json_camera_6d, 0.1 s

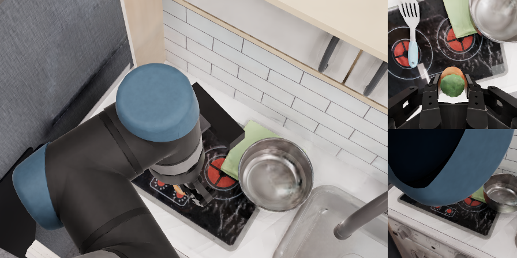R -16 76 738, 7 36 93, 65 70 -31, 34. Camera 771, 0 -41 -91
{"arm": {"position": [-0.016, 0.076, 0.738], "rotation": [0.760, -0.622, 0.187, 0.646, 0.695, -0.315], "gripper": 0.034}}

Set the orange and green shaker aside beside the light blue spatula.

{"arm": {"position": [-0.072, 0.035, 0.758], "rotation": [0.704, -0.678, 0.212, 0.707, 0.644, -0.291], "gripper": 0.000}}
